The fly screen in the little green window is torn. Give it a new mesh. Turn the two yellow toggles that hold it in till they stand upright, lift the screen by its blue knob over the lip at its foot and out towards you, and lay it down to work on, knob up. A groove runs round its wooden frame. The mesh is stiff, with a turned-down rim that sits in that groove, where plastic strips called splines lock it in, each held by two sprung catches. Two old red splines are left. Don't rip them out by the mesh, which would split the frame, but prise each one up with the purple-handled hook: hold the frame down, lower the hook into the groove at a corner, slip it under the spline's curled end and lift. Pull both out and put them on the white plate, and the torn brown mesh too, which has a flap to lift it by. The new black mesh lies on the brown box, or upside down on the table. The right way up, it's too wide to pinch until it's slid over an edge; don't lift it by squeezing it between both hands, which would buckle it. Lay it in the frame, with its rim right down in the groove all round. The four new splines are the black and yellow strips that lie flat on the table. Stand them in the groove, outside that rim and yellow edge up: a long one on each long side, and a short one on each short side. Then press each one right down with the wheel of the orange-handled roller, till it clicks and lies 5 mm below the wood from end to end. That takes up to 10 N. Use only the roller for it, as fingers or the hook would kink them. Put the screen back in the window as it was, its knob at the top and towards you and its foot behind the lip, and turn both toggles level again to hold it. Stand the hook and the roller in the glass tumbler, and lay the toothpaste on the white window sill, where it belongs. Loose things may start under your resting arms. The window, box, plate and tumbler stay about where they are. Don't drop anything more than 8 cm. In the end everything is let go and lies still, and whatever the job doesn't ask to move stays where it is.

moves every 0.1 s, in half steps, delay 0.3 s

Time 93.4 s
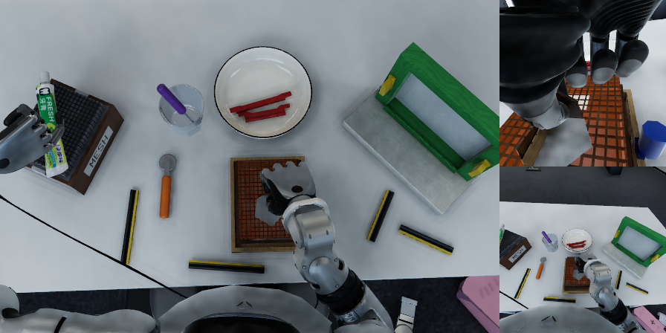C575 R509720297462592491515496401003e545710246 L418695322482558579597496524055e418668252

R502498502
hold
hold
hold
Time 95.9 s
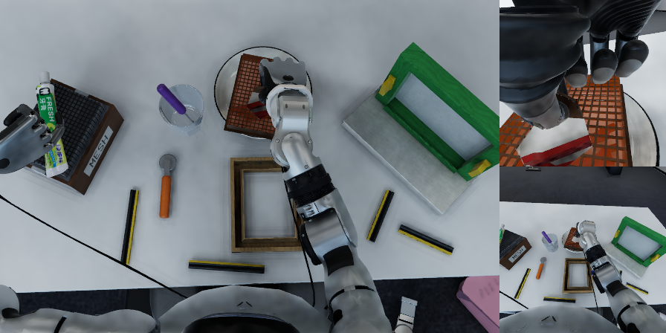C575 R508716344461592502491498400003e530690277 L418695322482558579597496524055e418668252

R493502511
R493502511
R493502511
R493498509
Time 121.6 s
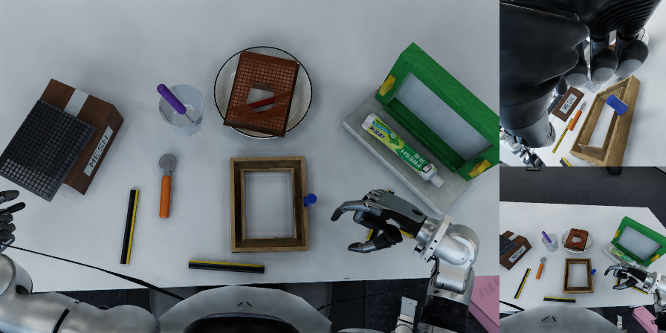C575 R538708280416536460547514413042e564700230 L405715296575522563485597483043e422670261

L493498495
L495498495
L494498497
L496498498
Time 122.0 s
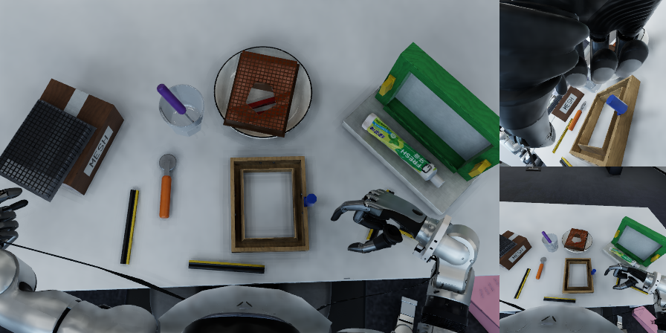C575 R538708280416536460547514413042e564700230 L405715296574523563484597483043e422671261

L496500498
hold
hold
hold
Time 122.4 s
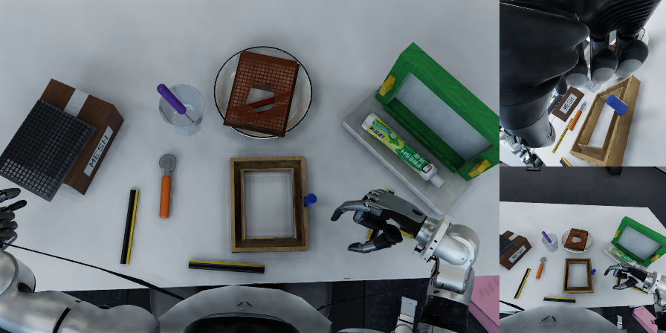C575 R538708280416536460547514413042e564700230 L404715296573523564485597483043e422671261

hold
L509500509
L514500516
L520500519
L512498514
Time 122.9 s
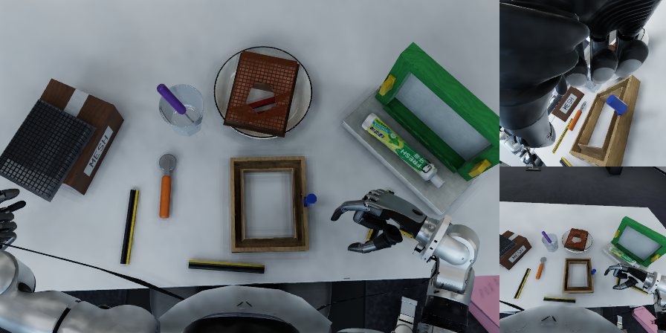C575 R538708280416536460547514413042e564700230 L404715296573524564484597482043e422670261

L513498512
L509498511
L512498516
L512498516
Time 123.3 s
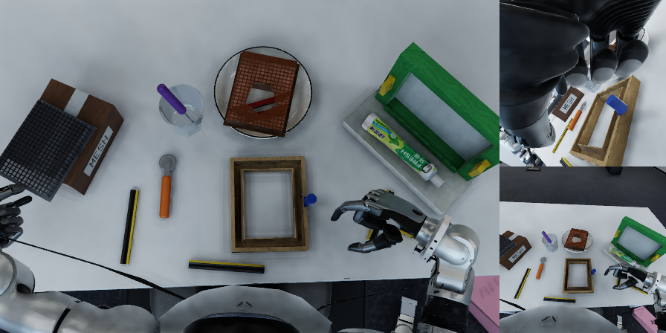C575 R538708280416536460547514413042e564700230 L406715298573524564484597481043e422670261

L514498514
L513500510
L509500507
L503500504502500498478
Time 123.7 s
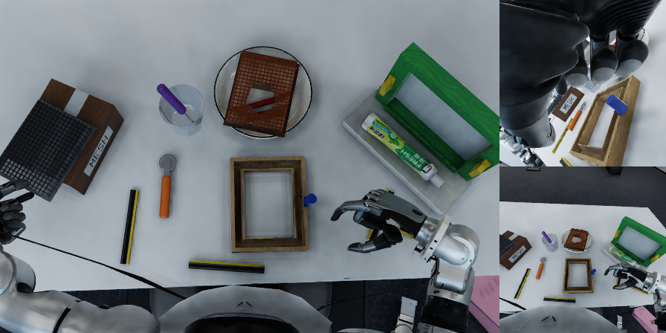C575 R538708280416536460547514413042e564700230 L408715300572525564484597481043e422670261

L502498502502500498478
L504498502502500498491
L504500502
hold
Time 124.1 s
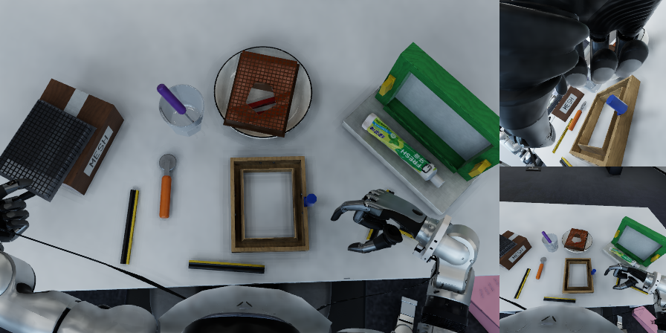C575 R538708280416536460547514413042e564700230 L409715300573524564484597482025e422670261

hold
L500500500500500500475
L500500500500500500475
L500500500500500500482
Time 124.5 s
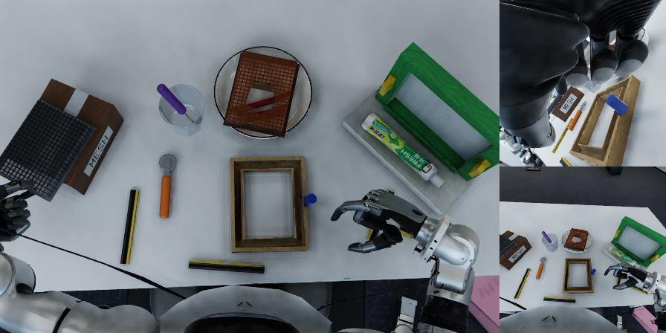C575 R538708280416536460547514413043e564700230 L409715301573523565485597483025e422670261

L500500500500500500482
L500500500500500500482
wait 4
L502474500
L504448501
L523442509508528513490
L543452514515556528490
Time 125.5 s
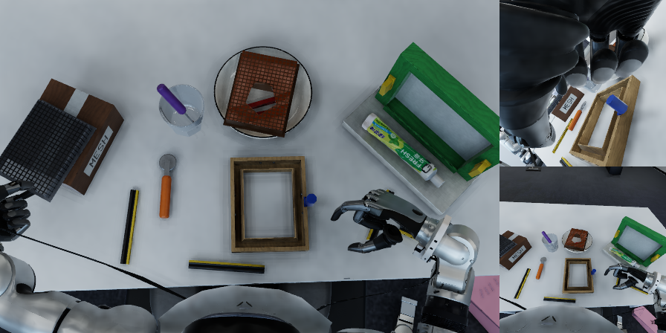C575 R538708280416536460547514413043e564700230 L409714300573523565484597482021e421669260

L560464518519578539490
L570466523523584543490
L572468523525586543490
L570468523525586543490
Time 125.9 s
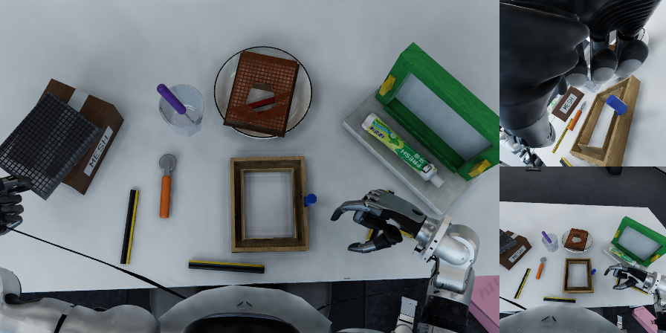C575 R538708280416536460547514413043e564700230 L413705302583532546467594494021e420664257

L568468523528586546490
L566474519528586548490
L570474517535584545490
L572472517539584539490
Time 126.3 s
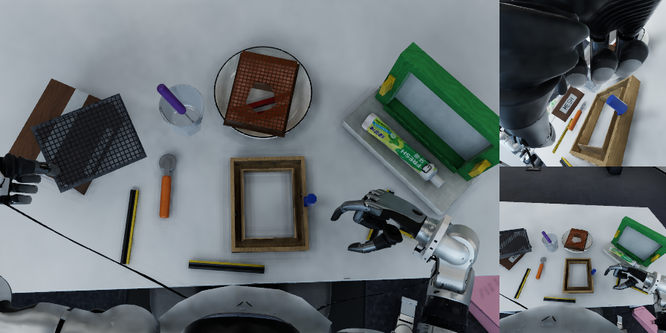C575 R538708280416536460547514413043e564700230 L426700306586550507450582529021e419660255

L577472516544584536490
L580468520546584536490
L581468516548584536490
L581470516548586536490
